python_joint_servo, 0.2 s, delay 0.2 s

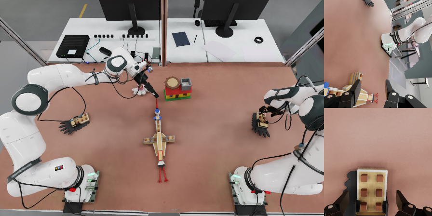R joints -4 19 -23 -135 12 151 -26, 437 -778 56, -2 -2 -100, -20 -98 3, 83. L joints 19 51 -64 -92 -18 110 31, 452 45 301, -60 -66 -46, -52 -11 85, 46. Camera 1 -1 1046, 44 1 -90, 1 -100 -1
right.servo_j([-0.075, 0.338, -0.409, -2.361, 0.206, 2.644, -0.450])
right.gripper.move(0.083)
left.servo_j([0.336, 0.892, -1.117, -1.605, -0.314, 1.919, 0.540])
left.gripper.move(0.046)

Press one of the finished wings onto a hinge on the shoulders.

right.servo_j([-0.086, 0.322, -0.403, -2.351, 0.255, 2.626, -0.451])
left.gripper.move(0.047)
